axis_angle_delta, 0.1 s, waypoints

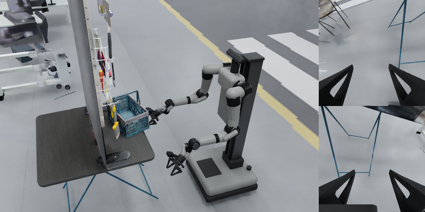R 601 -279 -97, 77 -13 -63, 1 -97 23, 89. L 591 281 -116, 74 14 -66, -1 -97 -23, 90. Base. Camera 1053 1513 1311, -25 -79 -56, -95 30 0

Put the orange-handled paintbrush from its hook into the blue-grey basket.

right position: 0.1 0.1 1.0; gripper: 8.9
left position: 0.1 -0.1 1.0; gripper: 8.9
base: 0.0 0.0 -0.1
